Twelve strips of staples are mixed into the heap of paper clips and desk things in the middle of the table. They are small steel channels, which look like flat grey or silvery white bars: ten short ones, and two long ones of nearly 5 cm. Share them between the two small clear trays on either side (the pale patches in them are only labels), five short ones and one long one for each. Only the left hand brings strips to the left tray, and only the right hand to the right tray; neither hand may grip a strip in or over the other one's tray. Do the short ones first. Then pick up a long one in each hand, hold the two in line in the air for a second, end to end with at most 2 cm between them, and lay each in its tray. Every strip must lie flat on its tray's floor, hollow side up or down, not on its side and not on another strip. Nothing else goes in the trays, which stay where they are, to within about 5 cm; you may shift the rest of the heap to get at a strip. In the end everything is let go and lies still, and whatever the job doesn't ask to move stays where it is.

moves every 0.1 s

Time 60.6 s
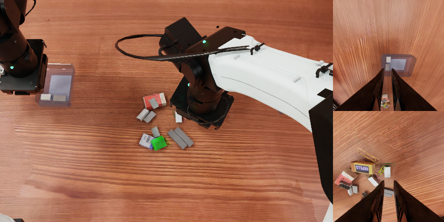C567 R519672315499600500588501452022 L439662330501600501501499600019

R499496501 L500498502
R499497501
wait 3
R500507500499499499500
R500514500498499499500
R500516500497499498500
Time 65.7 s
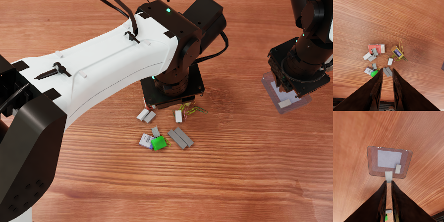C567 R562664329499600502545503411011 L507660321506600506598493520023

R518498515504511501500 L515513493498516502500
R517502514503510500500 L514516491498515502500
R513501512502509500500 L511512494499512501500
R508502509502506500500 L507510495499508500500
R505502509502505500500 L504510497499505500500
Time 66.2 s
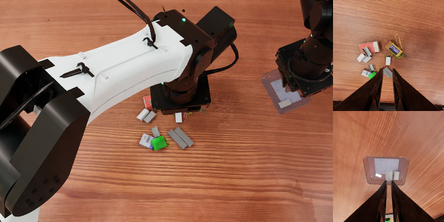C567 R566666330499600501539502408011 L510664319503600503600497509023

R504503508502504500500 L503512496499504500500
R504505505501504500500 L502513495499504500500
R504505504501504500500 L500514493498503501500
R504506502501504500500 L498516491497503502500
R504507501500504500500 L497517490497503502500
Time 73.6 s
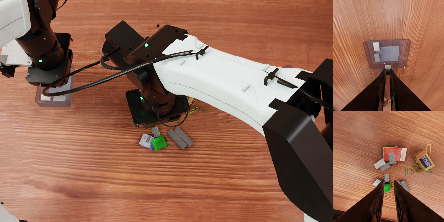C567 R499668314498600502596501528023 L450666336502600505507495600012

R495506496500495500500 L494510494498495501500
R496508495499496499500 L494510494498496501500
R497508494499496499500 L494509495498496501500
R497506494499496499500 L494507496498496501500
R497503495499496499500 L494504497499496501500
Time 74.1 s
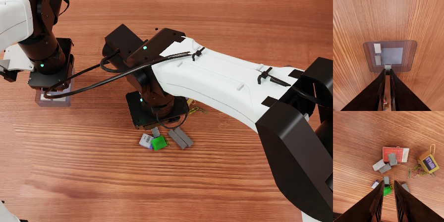C567 R499670314499600501596501529023 L450669335502600503506497600012

R496501495500496500500 L494502497500496501500
R496501496500496500500 L494501497500496501500
R496501496500496500500 L494501497500496501500
R496500496500496500500 L494500498500496501500
R497500496500497500500 L495500499500497501500
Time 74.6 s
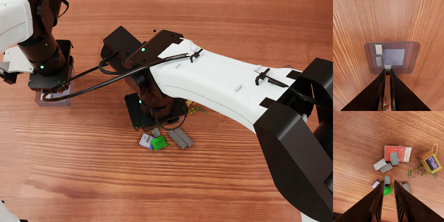C567 R498671313499600501595500530023 L449669334502600502505498600012

R498500498 L496499499
L497499499
L498499500
L499498501
L499498501
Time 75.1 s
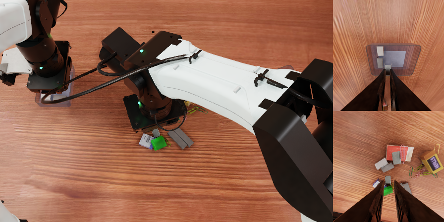C567 R498671313499600501595500532023 L449670334502600502503498600012

L499498501
L500498501
L500498501
L500498501
L500498501
L500498501
L500505502
L500511502499500499500
R500507499499499499500 L500515500
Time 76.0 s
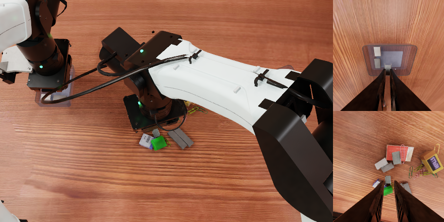C567 R498671313499600501595500532023 L448670336501600505503495600012

R500514498497498499500 L501518497496500500500
R500516498497498498500 L501518495495500500500
R501514498498499498500 L501516493494500500500
R500507499 L501513494495500500500
R500502499 L501512495496500500500
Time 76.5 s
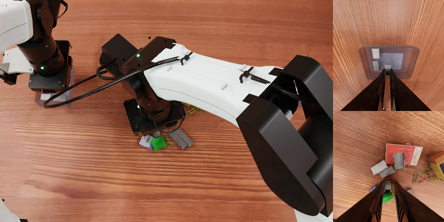C567 R498676313501600499594499533023 L448672336501600504503496600012

L501511495496500500500
L501511495496500500500
L501509496497500499500
L501505497
L502502499
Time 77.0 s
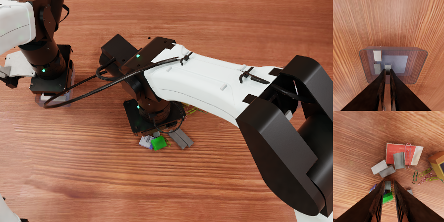C567 R498676312501600499594499533023 L448674335501600500503500600012

hold
hold
hold
R500500500500500501484 L501500501500500499514
R500500500500500500484 L501500500500500500507
R500499500500500500494
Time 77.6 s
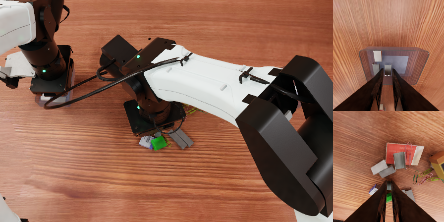C567 R498676312501600499594499533011 L448675334501600500503500600020

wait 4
R499491501501500502500 L501491501502501500500
R498484502502500503500 L501483502504501500500
R498475502503500504505 L501476503506501499500
R497466503505500506500 L501468503508501499500
R496457508505495506500 L501467503508501500500
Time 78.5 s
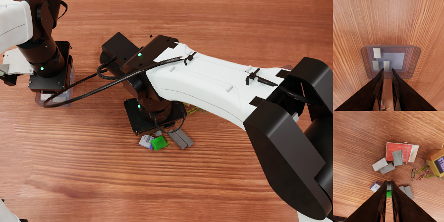C567 R499674312501600500594499533012 L448672335502600503502497600019

R497454513504490504500 L501471501506500500500
R509463518504483503500 L502470505503504500500
R520470523506478505500 L504464511501508501500
R534477522505475503500 L517463515504514501505
R541481518505473501500 L528470513506520501505
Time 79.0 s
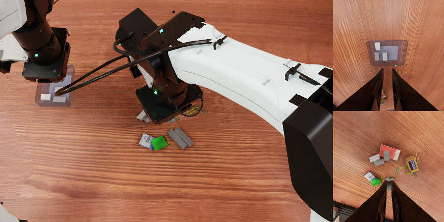C567 R506664316500600501585500553012 L451662336502600504508496600022

R542487514504471500500 L537481501504524501500
R543489513504470499500 L539483499504525501500
R542489515505470500500 L539482500505526501500
R542489517505470500500 L539481500506526500500
R542489516505469499500 L539481500506526500500
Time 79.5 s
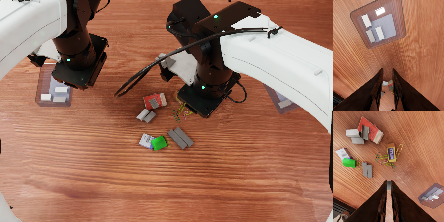C567 R524663320500600501563499578012 L466661333502600502538497593023

R543490516506469499500 L540481501506525500500
R543490515506469499500 L541481501506525500500
R543490515505469499500 L541482500506525500500
R543491515505469498500 L540485499505526500500
R543492514505469498500 L540488499504526500500
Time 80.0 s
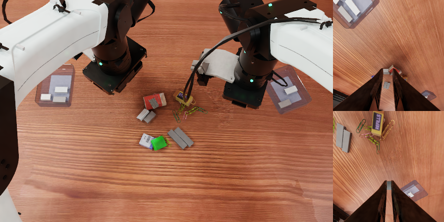C567 R541663325501600503533497594011 L483659330504600505564493577023

R543492513505469498500 L540490499504526500500
R543491514505469498500 L540494498503526501500
R543491513505469498500 L534503495501524502500
R544492512505469498500 L528509494499522502500
R544493512504469498500 L514518493498515503500
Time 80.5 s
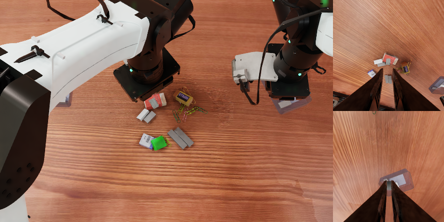C567 R559662329501600505499495600011 L496661326504600503583495556023

R541493511504470498500 L506520496498510502500
R528493509504476498500 L502514498499506501500
R522498507503479499500 L499509495498505502500
R519503504501482499500 L500504497499504501500
R519506502500484499500 L501502498500504501500
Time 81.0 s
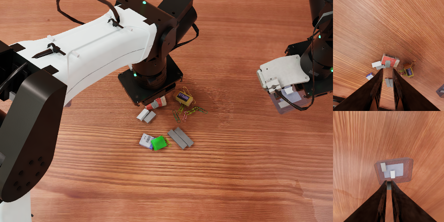C567 R568662331501600507474493596012 L496665326503600502585497553023

R515507500499489500500 L501502498500504501500
R509511497498493500500 L501502498500503501500
R505512496498496501500 L501502498
R503512496497498501500
R503511496
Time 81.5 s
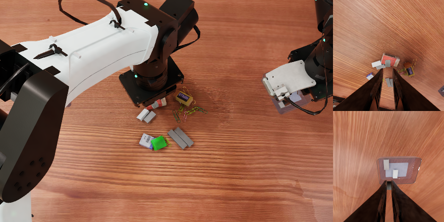C567 R571666330501600506464495593012 L497666325503600502586497551023

R503511496
R503511496
R503510496498501501500
R502507497
R503505498
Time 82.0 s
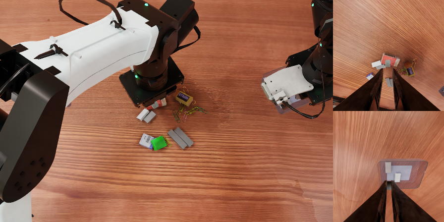C567 R571669329501600505463496593012 L497666325502600501586497550023

R503503498
R503503498
R503503499
R503503499
R502502499
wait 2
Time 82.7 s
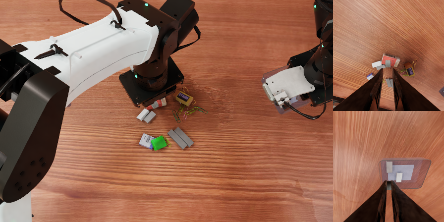C567 R572669329501600504464497593012 L497666326502600502586497550023

hold
hold
L501507499498500500500
L501514499
L501515499497500500500
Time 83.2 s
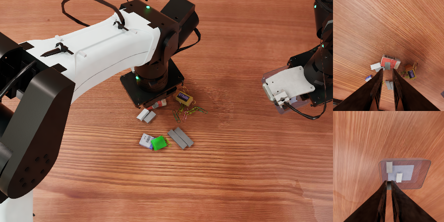C567 R572669329501600504464496593012 L497669326501600501586498550023

L500512498497500500500
L501505499
L502501500
R500507501499500500500 L502499500
R501514501498500499500
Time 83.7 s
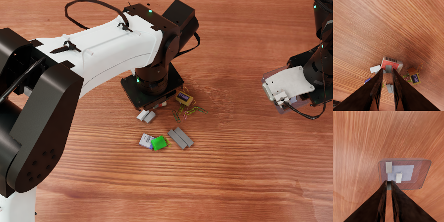C567 R572670329501600504464496593012 L497671325500600499586500550023

R501516500497500499500 L502499500
R501513499497500499500
R501507500 L502499500
R501503501
hold
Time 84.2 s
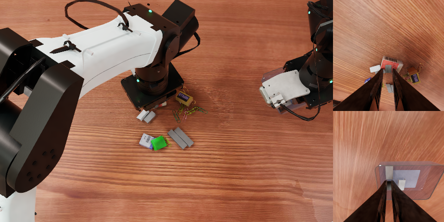C567 R572675329500600501464499593012 L497671325501600499586500550023

hold
hold
hold
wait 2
R501500500500500499514 L500499501500500500485
R501500500500500499508 L500499501500500500485
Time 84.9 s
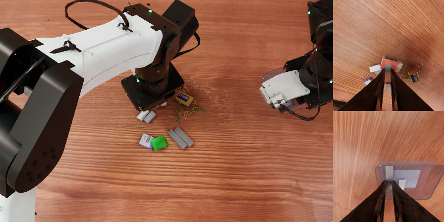C567 R572675329501600501464499593016 L497671325501600499586500550015

L500499501500500500493
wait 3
L501499501501500500504
R500492501502500500500 L502491502502500499500
R500484501504500500500 L501484502503500498500
R500477502506500500500 L502475502505500497500
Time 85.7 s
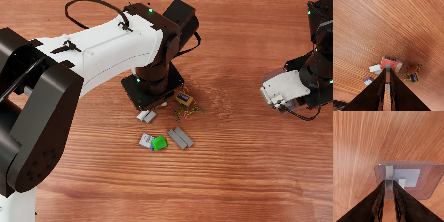C567 R573674329501600501464499593020 L497671325501600498587500550012

R500469503508500500500 L502467502507500496500
R500469503508500500500 L497462510507495495500
R500473501506500500500 L491462516506491496500
R496472505503503501500 L478472517505484497500
R491467511501506501500 L465480515504479497500
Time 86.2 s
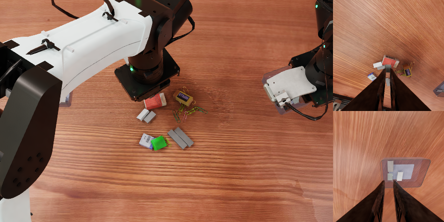C567 R573668328502600504464497593020 L495664328503600501584497554012

R479467517503512502510 L457484511504476497500
R465474518506517502510 L454487506503475498500
R456485508503520503506 L454491503502475499500
R455488504502522503500 L455493504503475499500
R456488505502524504500 L454494504503475499500
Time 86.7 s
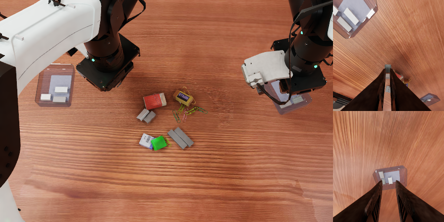C567 R560661331501600505481495598029 L476661333504600503562495578012

R455490505502524504500 L454493504503475499500
R455491504502525504500 L454493504503475499500
R454491503502525505500 L454493503503475499500
R454490503501525505500 L454493503503475499500
R453490503501525505500 L455493503504475500500
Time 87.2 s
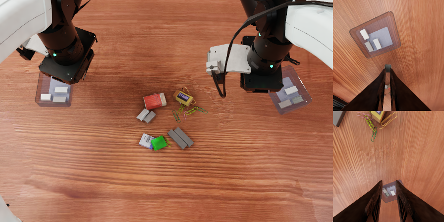C567 R544661332501600505507494600029 L458661337503600505536495593012

R452491503501525505500 L455494502504475500500
R451491502501525505500 L455494501503475500500
R451491502501525506500 L459501498501477501500
R451491501501525506500 L464509495500478501500
R451491501501524506500 L477519491498485501500
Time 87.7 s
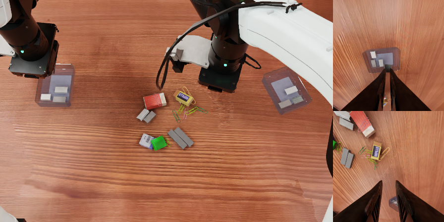C567 R526661332500600506532494594029 L443662339503600508509492599012

R453492500501523505500 L487527485495490501500
R465492500500518505500 L493524485494494501500
R472498499499517504500 L495516487495496501500
R476502499499515503500 L495508491498496502500
R476504497498513502500 L494506493499496502500
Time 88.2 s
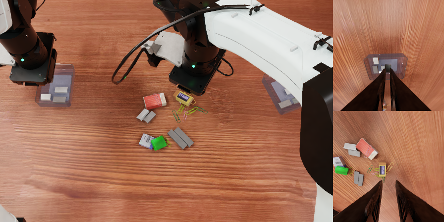C567 R516663331501600504551496586029 L442667337503600504506496600012

R480500497499509502500 L494506492498496502500
R486499500500506503500 L495505492498496502500
R490499501500504503500 L495503494499497502500
R492501499500502502500 L495501496
R492504499 L496499499
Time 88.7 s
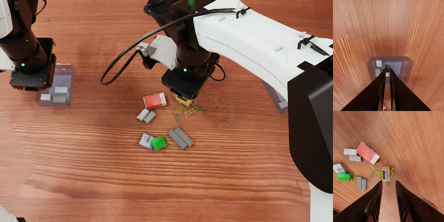C567 R514666330501600503556497583029 L440669335501600502503498600012

R493505498499501502500 L498498501
R495507495 L500498501
R496509493 L500498501
R495506494 L501498501
R495503495 L501497501
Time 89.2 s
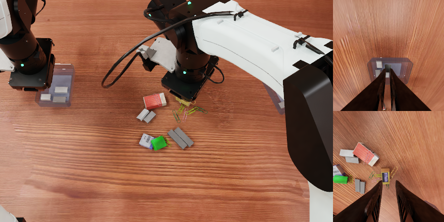C567 R515668330501600503556497583029 L440669335500600502503498600012

R494501496 L501498501
R494500496 L501498501
R494500496 L501498501
R494500496 L501498501
R495500496 L501498501
R496500497 L501498501
R498500498 L500498501
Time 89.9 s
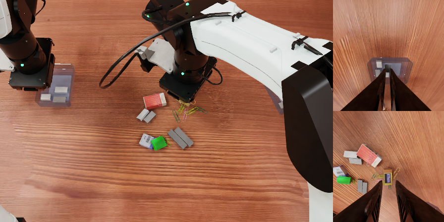C567 R513668329500600502556498583029 L440669335500600503503497600012

R499500500
hold
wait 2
R499507500499500499500
R499514500498500499500
R499516500 L500506500499500499500
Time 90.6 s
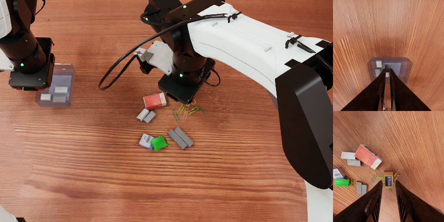C567 R513671329500600501556499583029 L440669336500600503503497600012

R500512500498500499500 L500512501498499499500
R500506499 L500516500
R500502500 L500519498496499499500
L500520495494499499500
L501520493493499499500
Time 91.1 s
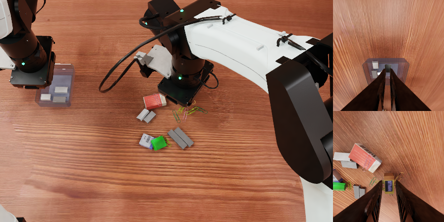C567 R513673329501600499556500583029 L440670337500600505503495600012

L501517494494499499500
L501514494495499499500
L500513495496500499500
L500513495496499499500
L500511495496500499500
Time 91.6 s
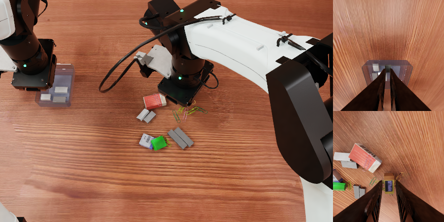C567 R513673329501600499556500583029 L440673337500600502502498600012

L501508496
R499499501500500500481 L500504498499500500514
R499499501500500500481 L500501498499500500507
R499498501501500500491
R499499502501500500494
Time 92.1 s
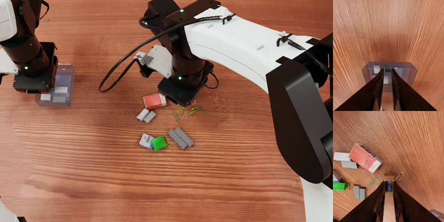C567 R513674329501600499556500583017 L440674336500600500502500600019

R499499501501500500494
R499499501500500500494
R500499501500500500505
R499491502502500501500 L500492501502500500500
R499483502503500502500 L500483502504500500500
R499474502505500503500 L500476503506500500500
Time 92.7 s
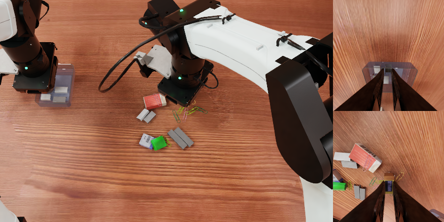C567 R513673329501600499556500583017 L440674336500600500502500600019

R498465503507500505500 L500469503508500500500
R496458510507503505500 L500467504509500500500
R496457514505505504500 L501470503508500500500
R506468520504511503500 L501475501501500500500
R518480522504517502500 L500478500495500499500
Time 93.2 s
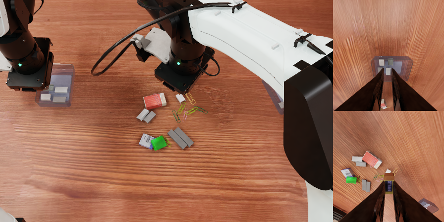C567 R512663332499600503560499580017 L440666333501600500502500600019

R526496519502521501500 L500479508
R529504519502523501500 L500486514
R522513510500519500500 L500493507
R516520500498514499500 L500495506
R514523493496511497500 L500494506
